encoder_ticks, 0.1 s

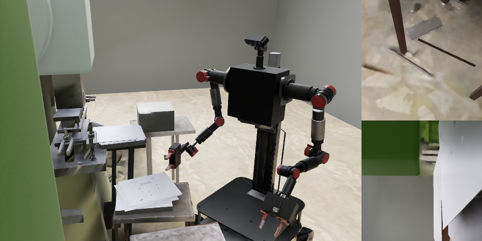R joints 91 -104 -41 -56 98 68 -47, 466 -333 74, 95 32 0, 0 0 -100, 70. L joints -79 -88 104 -102 16 45 -20, 543 389 29, 73 0 -68, -1 -100 -1, 70. Torso joints 485. Base. Head -20 40. Camera 1670 896 979, -69 -64 -34, -68 73 0
3084,867,1587,1411,3166,2827,1508,70,1155,1047,3234,891,2225,2558,1824,70,485,0,0,2048,1820,2503

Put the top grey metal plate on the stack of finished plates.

3087,868,1588,1422,3167,2826,1501,70,1155,1047,3234,891,2225,2558,1824,70,485,0,0,2048,1822,2503
